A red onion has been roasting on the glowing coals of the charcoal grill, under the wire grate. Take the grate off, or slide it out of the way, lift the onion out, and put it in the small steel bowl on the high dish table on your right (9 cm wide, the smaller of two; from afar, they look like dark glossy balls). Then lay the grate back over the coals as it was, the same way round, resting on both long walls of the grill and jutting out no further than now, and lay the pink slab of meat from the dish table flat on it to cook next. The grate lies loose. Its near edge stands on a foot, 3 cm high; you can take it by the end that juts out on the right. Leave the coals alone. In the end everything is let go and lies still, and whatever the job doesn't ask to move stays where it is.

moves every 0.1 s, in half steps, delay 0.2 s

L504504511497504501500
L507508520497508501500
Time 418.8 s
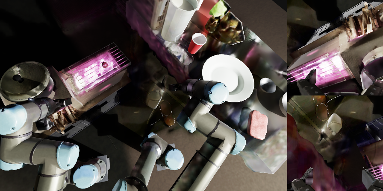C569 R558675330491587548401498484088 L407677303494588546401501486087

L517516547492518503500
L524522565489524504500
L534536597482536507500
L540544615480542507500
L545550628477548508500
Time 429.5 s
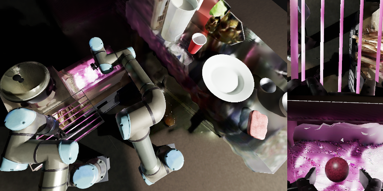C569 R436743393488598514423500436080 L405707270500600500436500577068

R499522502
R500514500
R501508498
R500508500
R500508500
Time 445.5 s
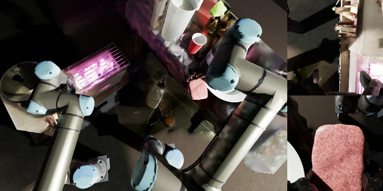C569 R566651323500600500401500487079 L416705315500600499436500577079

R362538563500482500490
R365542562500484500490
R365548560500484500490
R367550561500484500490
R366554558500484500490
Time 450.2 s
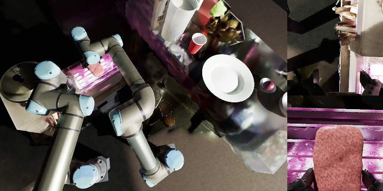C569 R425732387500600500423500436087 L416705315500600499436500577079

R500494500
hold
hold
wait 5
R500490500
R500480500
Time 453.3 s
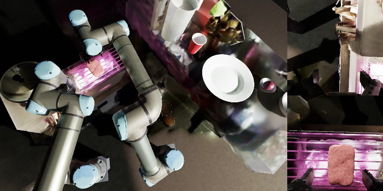C569 R435703381500600500423500436087 L416705315500600499436500577079

hold
hold
hold
hold
hold
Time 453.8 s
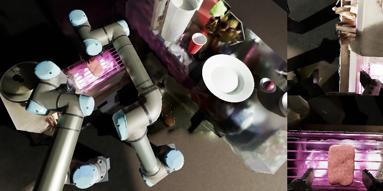C569 R435703381500600500423500436087 L416705315500600499436500577079

done
